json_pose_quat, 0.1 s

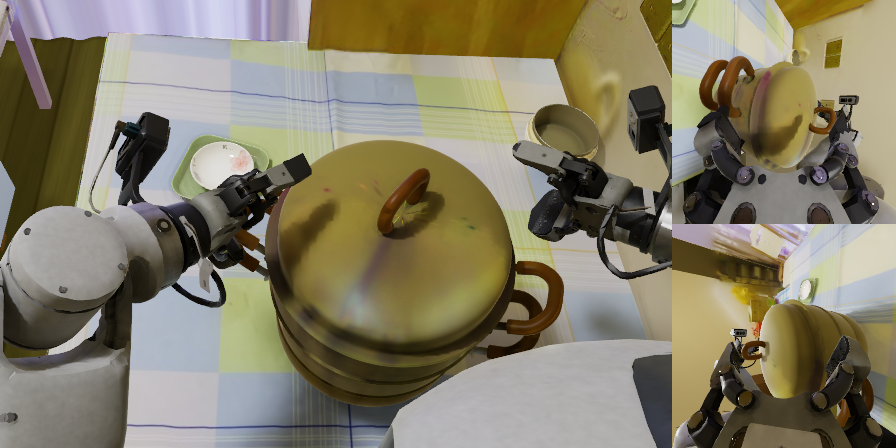R 400 -81 315, 63 69 -35, 2 -47 -88, 121. L 377 189 308, 61 -66 -44, 6 -52 85, 121. Camera -4 200 852, 54 -12 -83, -7 -99 10
{"right": {"position": [0.400, -0.081, 0.315], "rotation": [0.489, -0.806, 0.163, -0.292], "gripper": 0.121}, "left": {"position": [0.377, 0.189, 0.308], "rotation": [0.455, 0.829, 0.185, 0.267], "gripper": 0.121}}

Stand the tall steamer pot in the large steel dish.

{"right": {"position": [0.402, -0.102, 0.334], "rotation": [0.490, -0.804, 0.159, -0.297]}, "left": {"position": [0.375, 0.209, 0.328], "rotation": [0.455, 0.828, 0.180, 0.274]}}
